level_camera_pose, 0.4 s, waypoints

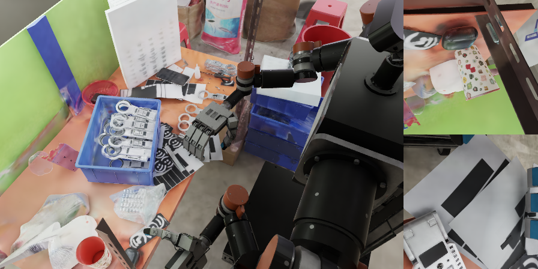R 49 1020 681, -1 99 -14, 96 5 29, 75, tips -100 -52 143, -123 -146 145, -94 -160 142, -67 -176 139. L -167 891 237, -84 33 42, -33 30 -90, 144, tips -105 35 147, -157 204 127, -127 222 126, -95 234 127. Camera 1039, 0 80 59, 100 0 0
R512755420499599486596505529075t500500500i500500500m500500500r500500500 L458723309416533542467530410144t500500500i500500500m500500500r500500500

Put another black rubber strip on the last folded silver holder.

R511754420502599487595502532089t500501500i493491500m494491500r494491500
